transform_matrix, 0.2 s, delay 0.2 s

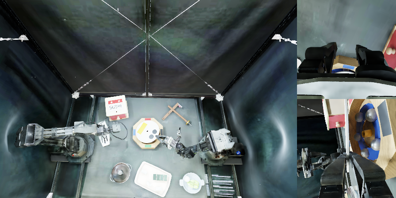R 72 -72 100, 53 81 -26, -14 -22 -97, 5. L 54 243 158, 6 -18 -98, 95 31 0, 35. Camera -206 -10 1247, 44 0 -90, 2 -100 1
right matrix: 0.834 -0.144 0.533 0.072 -0.552 -0.216 0.805 -0.072 -0.001 -0.966 -0.259 0.100; gripper: 0.005
left matrix: -0.305 0.950 0.060 0.054 0.933 0.311 -0.183 0.243 -0.193 0.000 -0.981 0.158; gripper: 0.035

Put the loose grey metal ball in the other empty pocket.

right matrix: 0.824 -0.139 0.550 0.077 -0.567 -0.223 0.793 -0.078 0.013 -0.965 -0.262 0.086; gripper: 0.000
left matrix: -0.307 0.950 0.051 0.053 0.938 0.311 -0.152 0.246 -0.160 0.001 -0.987 0.150; gripper: 0.034
